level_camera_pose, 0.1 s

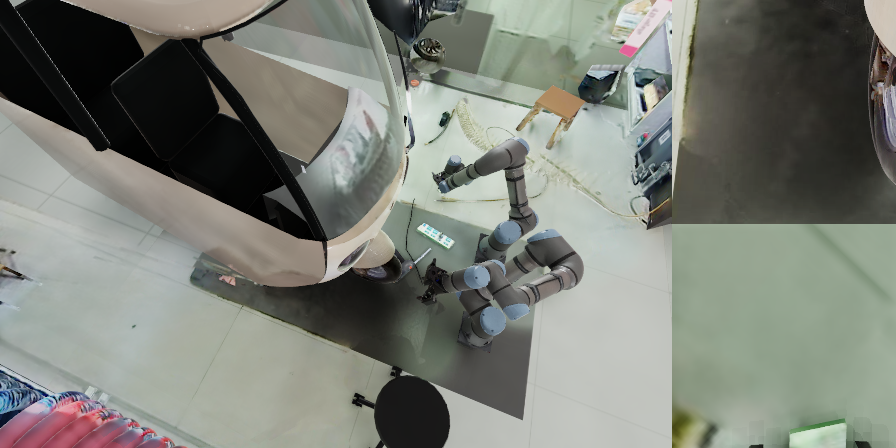R 723 1917 1377, 0 100 1, -37 -1 93, 40. L 352 1371 480, -44 88 17, 35 -1 94, 87. Camera 1934, 0 87 50, 100 0 0
R681979594500600501463499593040 L588843370456588517535499594087

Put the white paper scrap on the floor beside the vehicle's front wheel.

R681980594500600501464499593036
